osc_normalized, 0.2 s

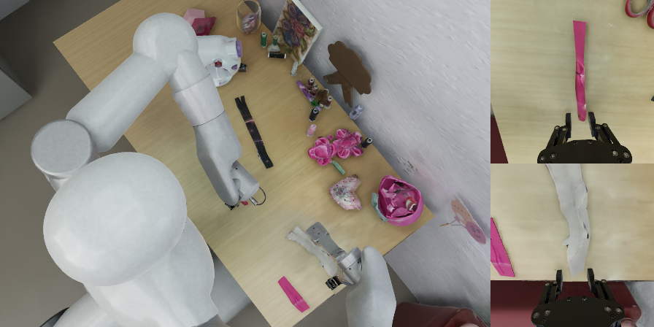R 319 -305 35, -3 -3 -100, 100 0 -3, 39. L 246 20 30, 0 -1 -100, 100 9 0, 27. Camera 124 -151 1326, 15 18 -97, 78 -63 0

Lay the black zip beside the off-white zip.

[0.047, 0.268, 0.119, 0.004, 0.001, -0.055, -0.41, -0.028, 0.129, 0.261, 0.002, 0.011, 0.178, -0.89]
